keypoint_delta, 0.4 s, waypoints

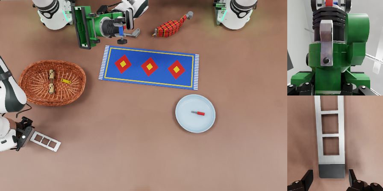R -588 1020 165, -1 100 4, -39 4 -92, 68. L -200 683 539, -34 -61 -72, -6 -75 66, 41. Camera 1039, -2 94 33, 100 2 0

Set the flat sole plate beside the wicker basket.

R500491500501499497504500505 L500500500502530474498471526
